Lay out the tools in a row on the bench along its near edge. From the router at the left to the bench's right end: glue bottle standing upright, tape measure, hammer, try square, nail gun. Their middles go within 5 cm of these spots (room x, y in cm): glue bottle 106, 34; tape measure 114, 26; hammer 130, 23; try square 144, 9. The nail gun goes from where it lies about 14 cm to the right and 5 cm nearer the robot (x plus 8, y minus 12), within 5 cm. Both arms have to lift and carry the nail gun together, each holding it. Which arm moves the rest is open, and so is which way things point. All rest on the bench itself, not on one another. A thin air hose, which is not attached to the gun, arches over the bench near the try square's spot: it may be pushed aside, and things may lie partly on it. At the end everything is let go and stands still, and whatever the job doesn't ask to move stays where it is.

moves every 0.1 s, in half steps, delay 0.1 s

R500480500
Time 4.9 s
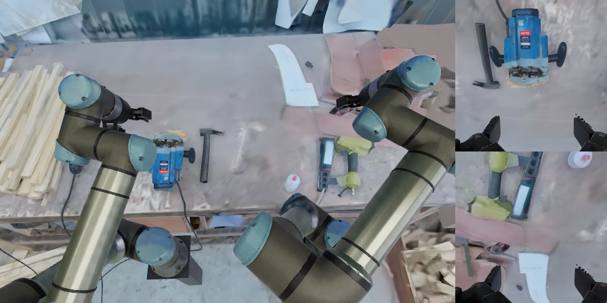C558 R602663397501587549400502498087 L418666388499588547400500498087

R500460500
R500440500
R500436500
R500456500
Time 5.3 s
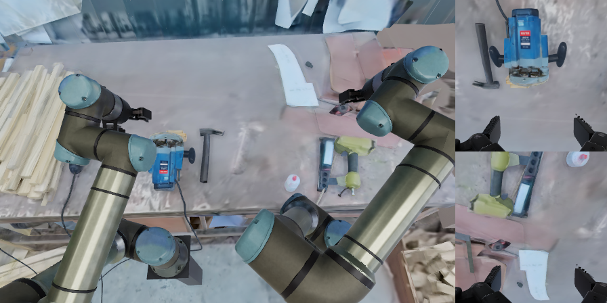C558 R602655397501587549400502498087 L418666388499588547400500498087

R502482502
hold
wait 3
R498516504496500504500
R489558515483500511500
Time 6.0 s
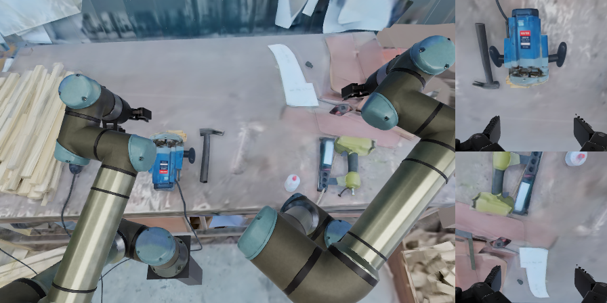C558 R602652397501587549400502498087 L418666388499588547400500498087

R474620526464498521500
R449680532444496525500
R424724522428496524500
R398748499414494515500
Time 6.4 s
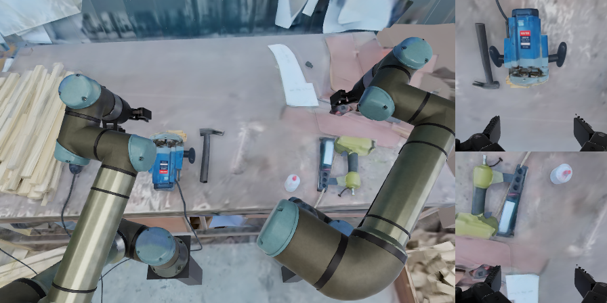C558 R596675401489596526401490498087 L418666388499588547400500498087

R385752466409490502500
R381738436411484490500
R391710412419482481500
R412672406432480474500
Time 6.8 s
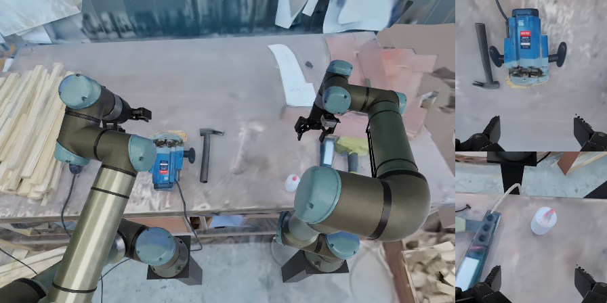C558 R576719395489595470401488498087 L418666388499588547400500498087

R437626414450482476500
R465576441469486481500
R486532473487494493500
R497508494
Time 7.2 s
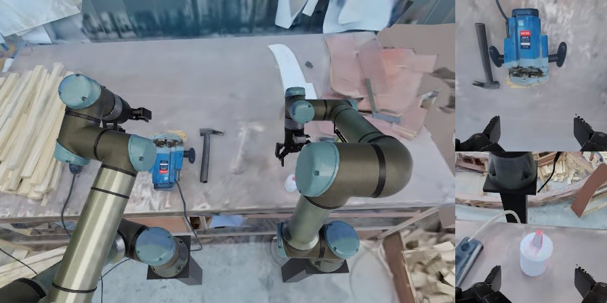C558 R565741381506582444401500489087 L418666388499588547400500498087

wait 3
R501510494
R501520486
R502528480
R504526480
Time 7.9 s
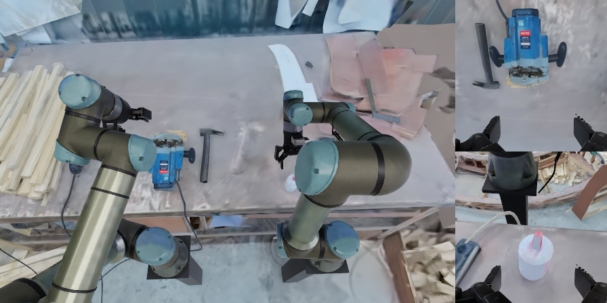C558 R565744379506582443401500489087 L418666388499588547400500498087

R503524484
R503524484
R502524482
R502526480
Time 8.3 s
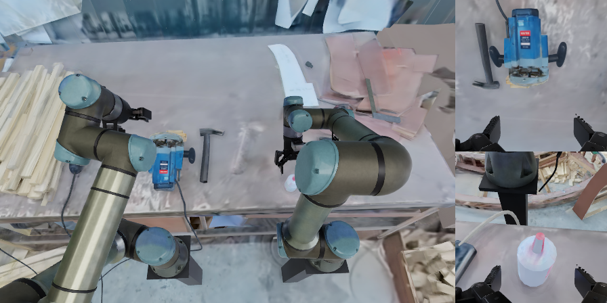C558 R565748376506582443401500489087 L418666388499588547400500498087

R502526482
R503524484
R504526482
R504526482
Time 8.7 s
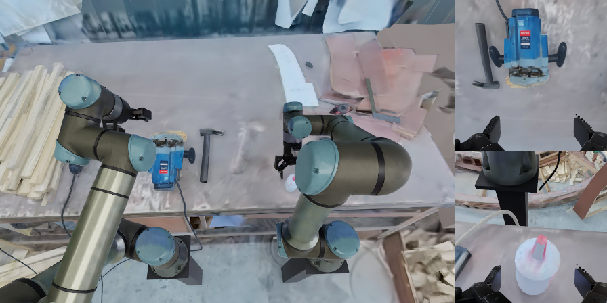C558 R565753373506582443401500489087 L418666388499588547400500498087

R502528480
R504528480
R504526482
R503516490
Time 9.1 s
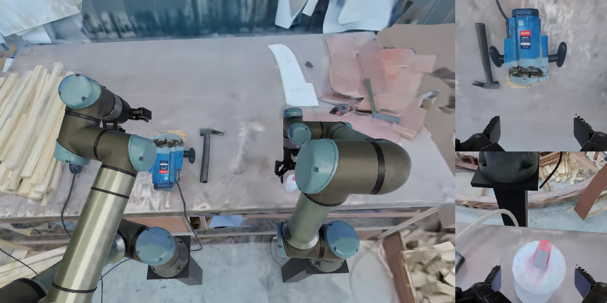C558 R566758370506582443401500489087 L418666388499588547400500498087

R500506496
R500500498500500500460
R500500498500500500460
R500500500500500500460
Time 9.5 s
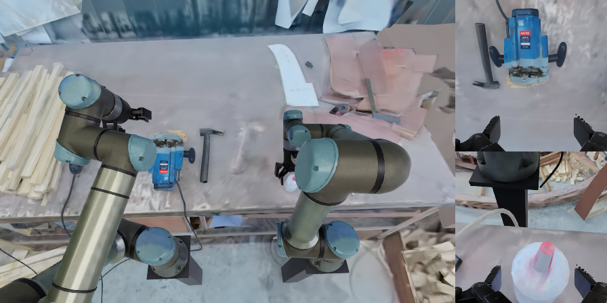C558 R566759369506582443401500489080 L418666388499588547400500498087

R500500500500500500460
R500500500500500500460
R500500500500500500460
R500500500500500500460
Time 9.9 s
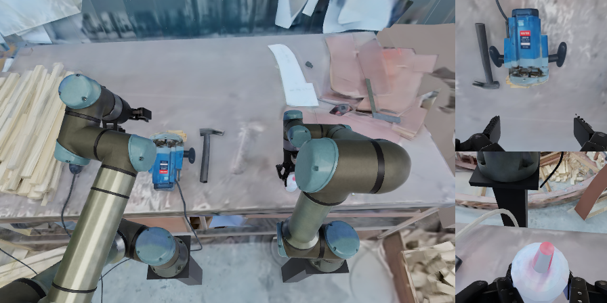C558 R566759369506582443401500489054 L418666388499588547400500498087

R500500500500500500460
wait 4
R500480500
R500460500
R500444502
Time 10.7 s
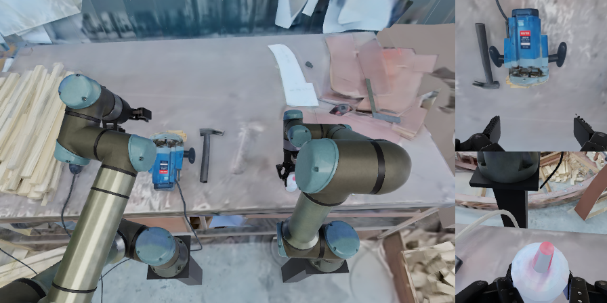C558 R566757369506582443401500489053 L418666388499588547400500498087

R500444502
R498444502
R494444501
R494464501
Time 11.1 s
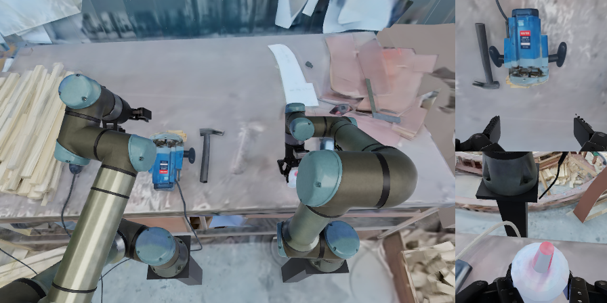C558 R566747369506582443401500489053 L418666388499588547400500498087

R496484500
hold
hold
R485500509
R449500530502494500490
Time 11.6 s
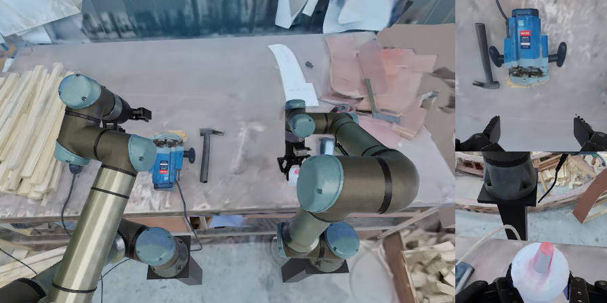C558 R565744369506582443401500489053 L418666388499588547400500498087

R393500557502486500490
R334506568502478500490
R282516559500474500490
R248528532500474500490
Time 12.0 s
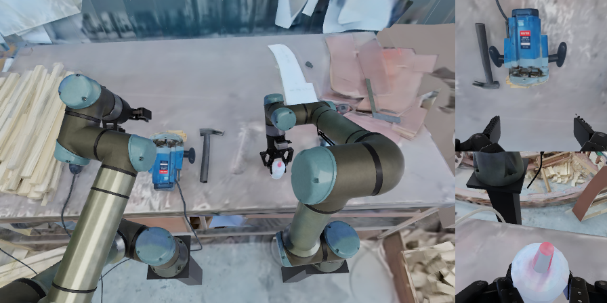C558 R544745379511583445402500480053 L418666388499588547400500498087

R235536499498474500490
R254540467498476500490
R300536451498480498490
R371526457498488498490
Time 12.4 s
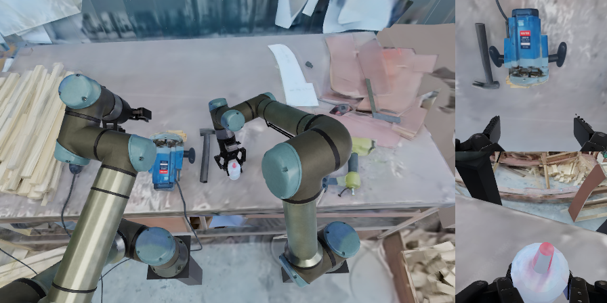C558 R498751378520582447407500464053 L418666388499588547400500498087

R442514479
R486504495
hold
hold
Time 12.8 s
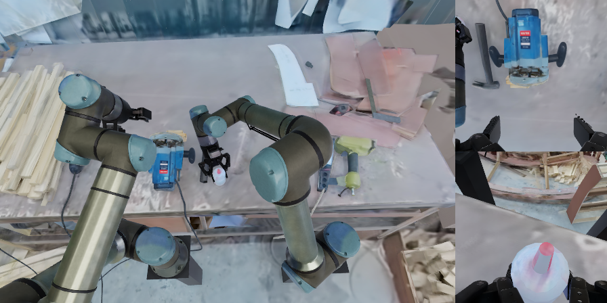C558 R486753374523582447408500461053 L418666388499588547400500498087

hold
R500512500
R500526500
R500534500
R500528498
R500518498
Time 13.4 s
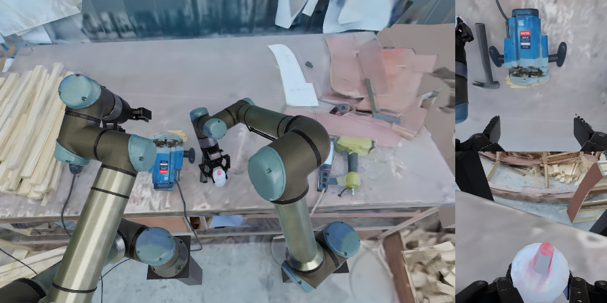C558 R486757374523582447408500461053 L418666388499588547400500498087

R500510498500500500534
R500504500500500500534
R500502498500500500534
R500502500500500500528
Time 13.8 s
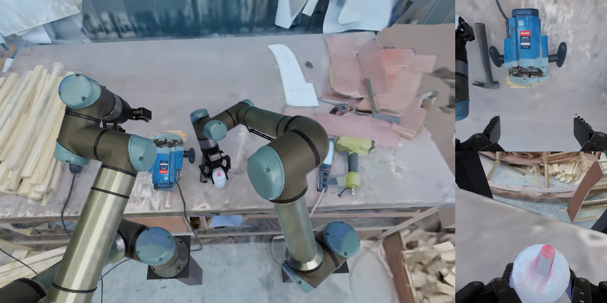C558 R486758374523582447408500461065 L418666388499588547400500498087

R500502500500500500516
hold
hold
hold
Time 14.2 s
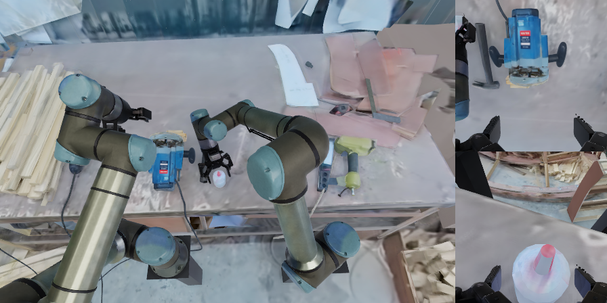C558 R486759374523582447408500461087 L418666388499588547400500498087

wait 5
R497480508
R493460515
R487426531
R483406539
R485394539500500500473
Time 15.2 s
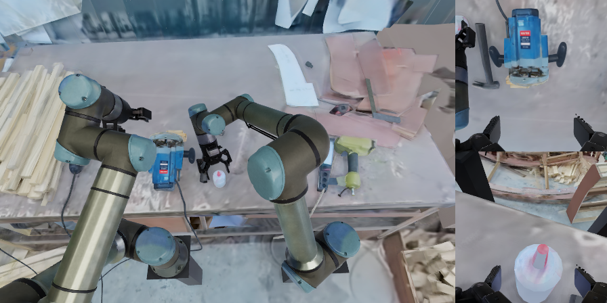C558 R485751377523582447408500461087 L418666388499588547400500498087

R487396529500500500473
R492396523502500502473
R494396520502500502488
R492396523
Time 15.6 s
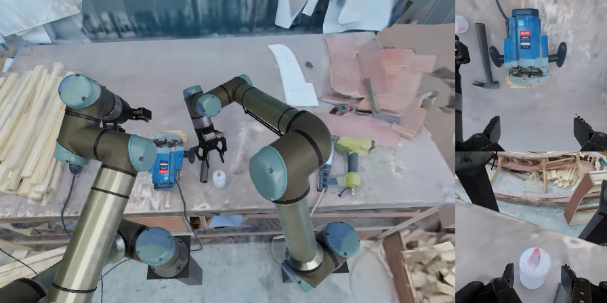C558 R483732383523582447408500461060 L418666388499588547400500498087

R489396529
R484396541
R484400547
R482400549
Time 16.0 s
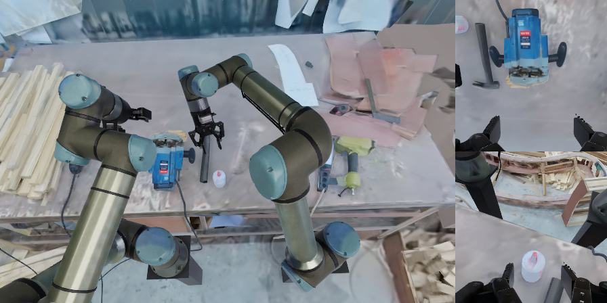C558 R480713388522582447408500461060 L418666388499588547400500498087

R482400547
R489436529
R497474512
hold
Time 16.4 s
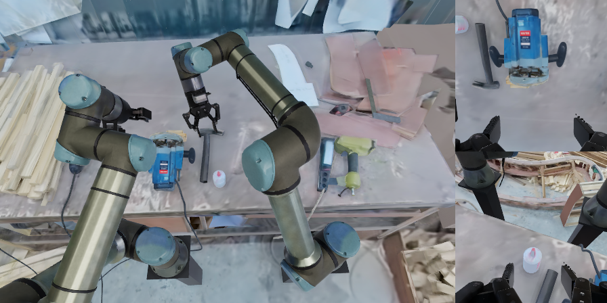C558 R477699395522582447408500461060 L418666388499588547400500498087

hold
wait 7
R498504504
R495518512504502500500
R488538523510506499500
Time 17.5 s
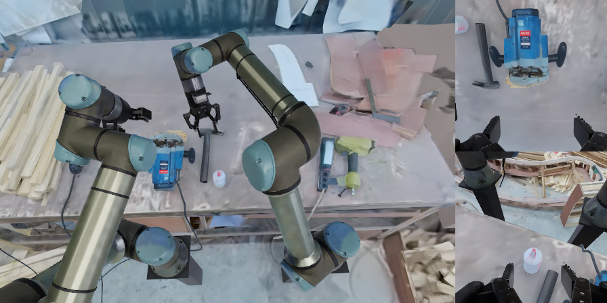C558 R477699396522582448408500461060 L418666388499588547400500498087

R485560533516508499500
R480572540522510500500
R478584544526512502500
R476590546528516502500
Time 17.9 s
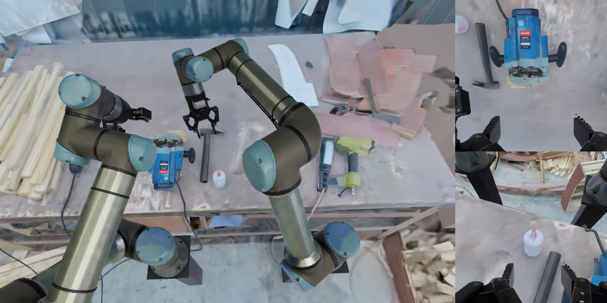C558 R475710402519588456406504466060 L418666388499588547400500498087

R476594548530518505500
R476594546532520505500
R480592544532520507500
R483588539530522507500
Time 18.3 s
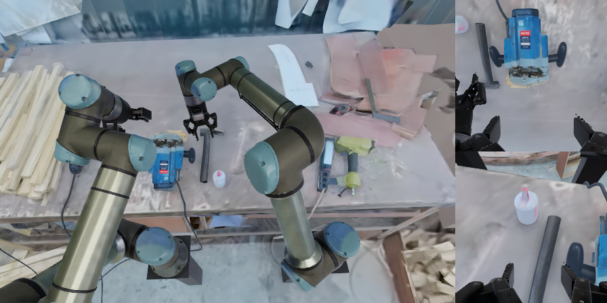C558 R470727411513595472403506478060 L418666388499588547400500498087

R487582535529520509500
R489572529527520508500
R492562523525518508500
R494550518521518508500
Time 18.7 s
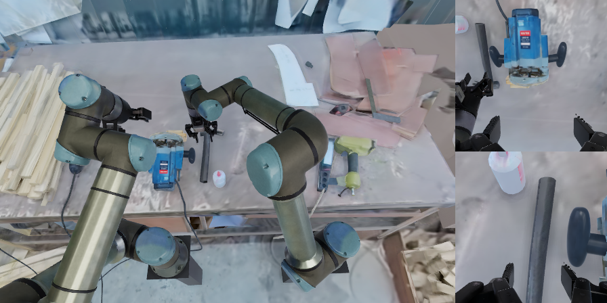C558 R468742417505599489400504492060 L418666388499588547400500498087

R497540512518514506500
R497528508514510505500
R498518504508506503500
R498508500
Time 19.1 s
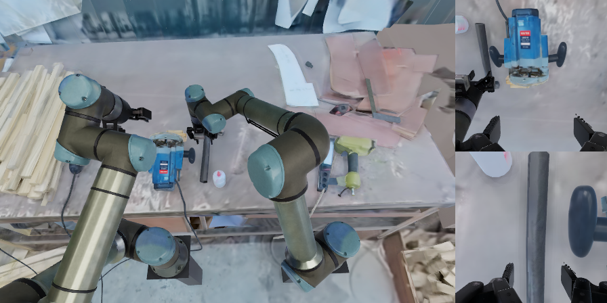C558 R468749420501600499400501501060 L418666388499588547400500498087

hold
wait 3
R502512504
R501522510
R503532514
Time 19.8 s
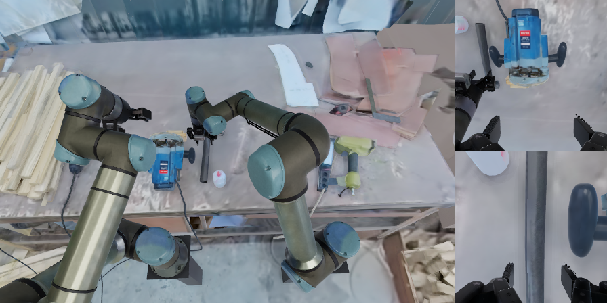C558 R467750420500600500400500501060 L418666388499588547400500498087

R503534514
R501524510
R501526508
R501528508
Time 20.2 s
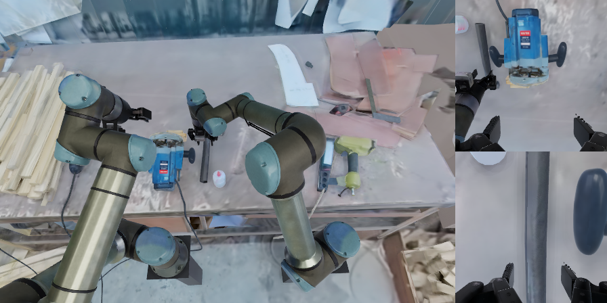C558 R468754422500600500400500501060 L418666388499588547400500498087

R503536510
R503536508
R502536504
R502536502
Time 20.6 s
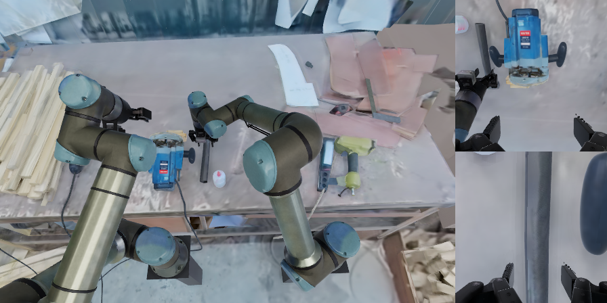C558 R468760424500600500400500501060 L418666388499588547400500498087

R502538500
R502536500
R502524500
R500510500
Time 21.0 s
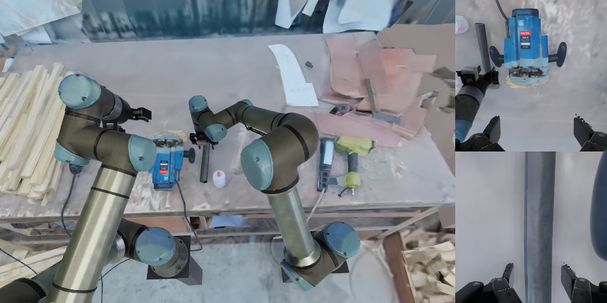C558 R468765424500600500400500501060 L418666388499588547400500498087

R500504500500502500460
R500504500500502500460
R502504500500502500460
R502504500500500500460
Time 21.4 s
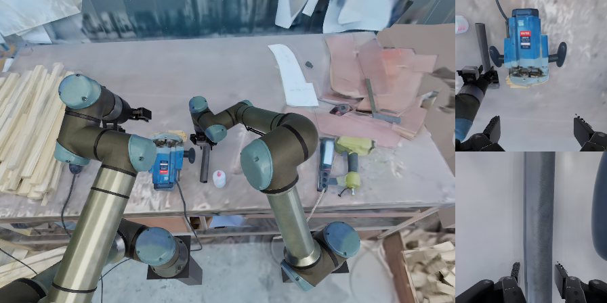C558 R468766424500600500400500502039 L418666388499588547400500498087

R502504500498500500466
R502504500498500500466
R502504500498500500466
hold
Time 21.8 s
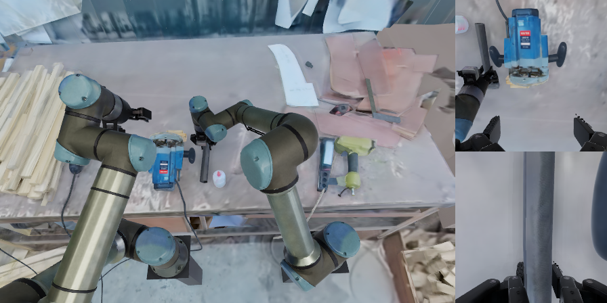C558 R468766424500600500400500502034 L418666388499588547400500498087

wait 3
R502484500
R502464500
R500430500
R498406504
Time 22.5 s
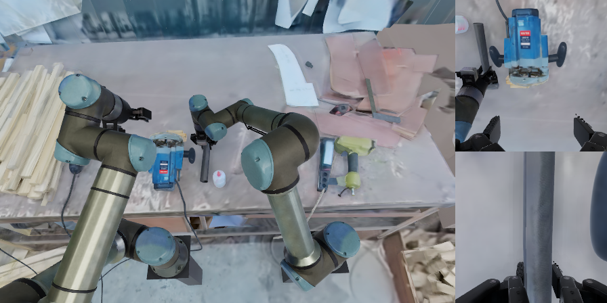C558 R468763423500600499400500502034 L418666388499588547400500498087

R504396502
R512398499
R524398496
R533398493
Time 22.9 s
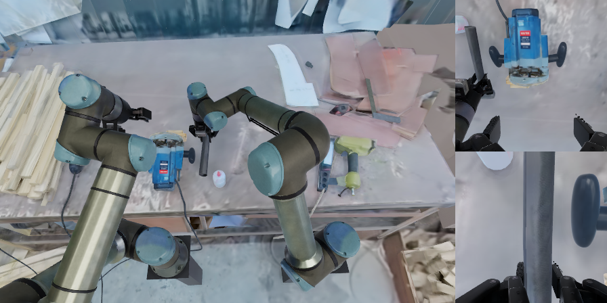C558 R470746423500600499400500502034 L418666388499588547400500498087

R547396490
R555396487
R539434489
R516472495
